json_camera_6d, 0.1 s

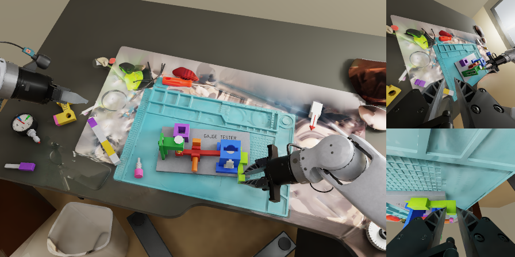R 133 131 792, -71 29 64, -8 87 -48, 18. L -273 -63 744, 68 20 71, 67 21 -71, 19. Camera 790, 0 -48 -88
{"right": {"position": [0.133, 0.131, 0.792], "rotation": [0.698, 0.393, 0.599, -0.078, 0.873, -0.482], "gripper": 0.018}, "left": {"position": [-0.273, -0.063, 0.744], "rotation": [0.288, -0.958, -0.010, 0.674, 0.210, -0.708], "gripper": 0.019}}

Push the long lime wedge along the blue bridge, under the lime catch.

{"right": {"position": [0.133, 0.127, 0.795], "rotation": [0.700, 0.390, 0.598, -0.075, 0.873, -0.481], "gripper": 0.000}, "left": {"position": [-0.273, -0.063, 0.744], "rotation": [0.288, -0.958, -0.011, 0.674, 0.211, -0.708], "gripper": 0.019}}
